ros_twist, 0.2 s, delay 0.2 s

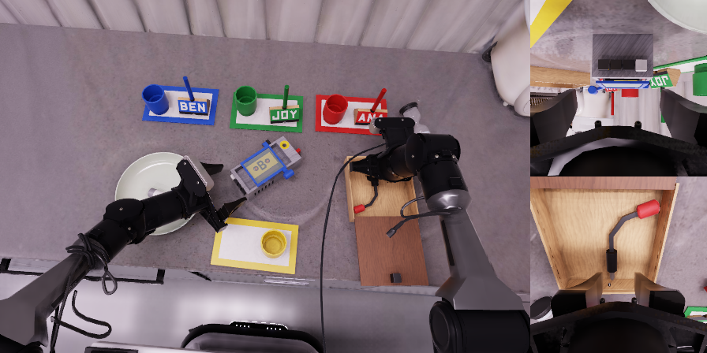R 439 -265 69, 23 4 -97, -7 100 3, 39. L 385 60 80, 52 -69 -51, 79 61 -1, 85. Camera 152 -26 762, 35 1 -94, 5 -100 1

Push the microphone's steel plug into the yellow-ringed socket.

right_twist: {linear: {x: -0.001, y: -0.001, z: -0.005}, angular: {x: -0.02, y: 0.01, z: 0.01}}
right_gripper: {position: 0.036}
left_twist: {linear: {x: 0.000, y: 0.000, z: 0.000}, angular: {x: 0.00, y: 0.00, z: 0.00}}
left_gripper: {position: 0.086}
